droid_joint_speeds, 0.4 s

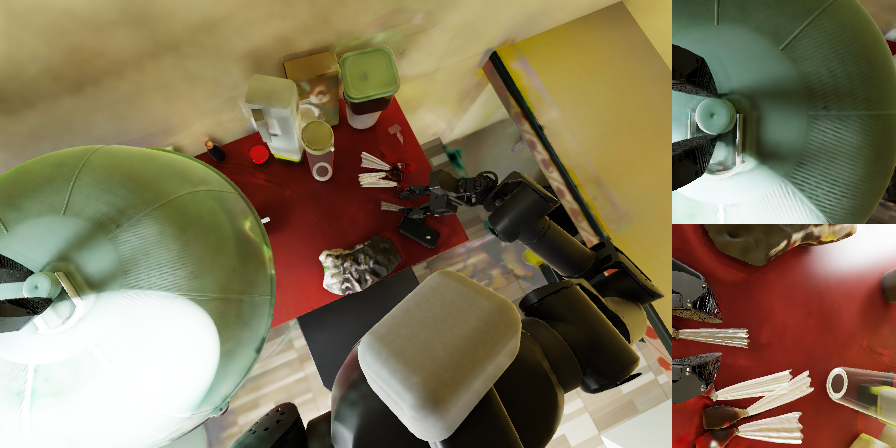R joints 18 -48 -2 -136 -10 51 49, 349 -204 52, 33 55 -77, 86 -51 0, 31. L joints -10 144 6 -91 52 25 -99, 354 420 547, 1 -3 -100, -95 -31 0, 37. Camera 207 68 958, 18 -8 -98, -40 -92 0

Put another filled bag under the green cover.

[-0.03, 0.03, 0.12, 0.14, 0.06, -0.13, -0.05, 0.68, 0.00, 0.00, 0.00, 0.00, 0.00, 0.00, 0.00, 1.00]
